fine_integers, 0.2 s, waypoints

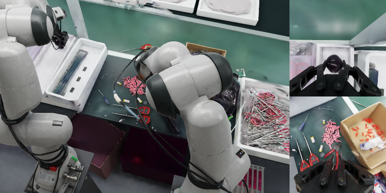R 469 -19 56, 14 31 -94, 90 -44 0, 22. L 592 567 121, 18 2 -98, 0 -100 -2, 63. Camera -240 -148 1151, 51 14 -85, 26 -96 0
46862,-1857,5639,-24785,-15537,-4297,2215,59228,56676,12103,-31111,-24,-2879,6322

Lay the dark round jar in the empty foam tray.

47156,-1798,5585,-24770,-15554,-4428,2253,60350,56655,11502,-31225,192,-3139,2250
